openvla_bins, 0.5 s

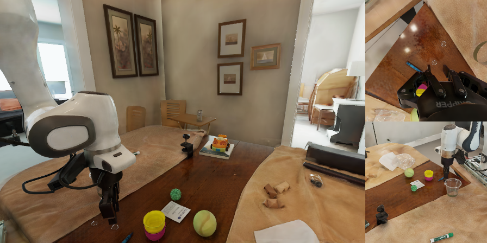R -196 264 505, 3 96 27, -20 -26 95, 42. Camera 435, -1 -96 -27

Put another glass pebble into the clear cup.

128 142 132 128 128 128 119
